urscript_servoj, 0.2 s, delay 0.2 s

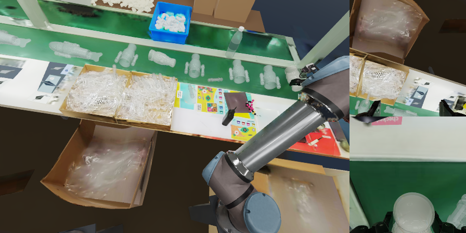R joints 25 -44 81 -152 -66 -40, 562 -941 61, 54 -18 -82, 32 95 0, 62. L joints 72 -127 112 -103 -82 -15, 373 365 430, 49 -1 -87, 0 100 -1, 88. Camera 73 -3 757, 47 -18 -86, -21 -97 9
servoj([0.4358, -0.7728, 1.4097, -2.6457, -1.1527, -0.7038]) # right
rq_move(76) # right
servoj([1.2645, -2.2105, 1.9498, -1.7929, -1.4329, -0.2638]) # left
rq_move(0) # left

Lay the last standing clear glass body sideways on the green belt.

servoj([0.4323, -0.7611, 1.4167, -2.6664, -1.1435, -0.7016]) # right
rq_move(192) # right
